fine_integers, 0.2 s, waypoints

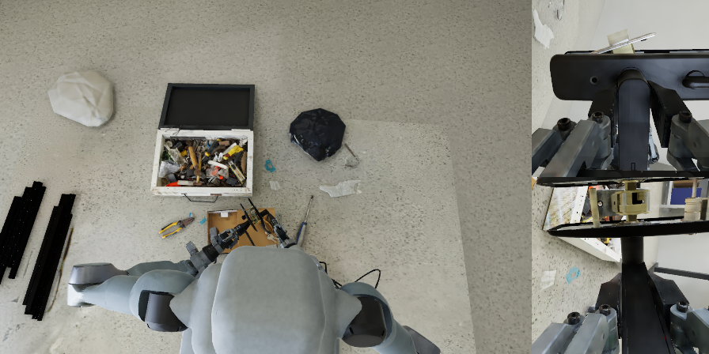R 294 -8 280, 79 49 -35, 25 26 93, 22. L 260 87 265, 67 -74 2, 25 25 93, 24. Camera 60 12 1502, 31 1 -95, 6 -100 1
29357,-839,27977,9802,19557,12878,2183,25993,8693,26451,13287,8114,2912,2366

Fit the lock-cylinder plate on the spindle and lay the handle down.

29361,-810,27981,9805,19527,12898,0,25966,8681,26463,13296,8117,2912,4241
